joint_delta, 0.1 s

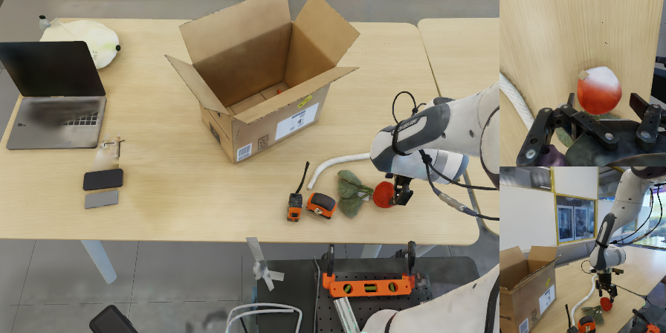R joints 4 15 -11 -150 8 156 -99, 389 -63 63, -13 1 -99, -99 10 13, 87. Camera -5 343 972, 46 0 -89, 1 -100 1

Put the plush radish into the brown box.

R488543518505527535479501
